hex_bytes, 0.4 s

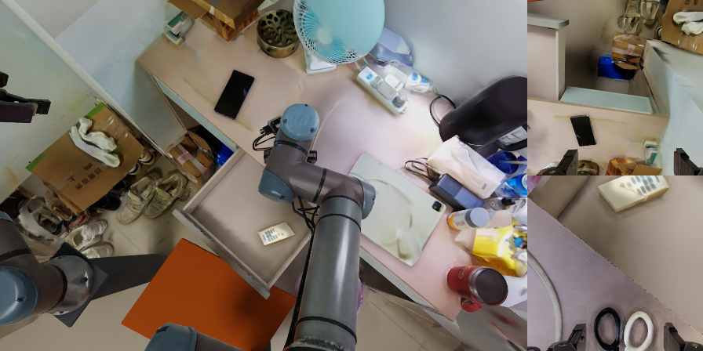R 71 847 234, 0 100 0, -100 0 4, 72. L -394 447 247, 25 88 40, -85 -1 53, 88. Camera 874, 0 97 23, 100 0 0

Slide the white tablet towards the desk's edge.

7FC7E27FF8037FA8052D0800800800800800800000
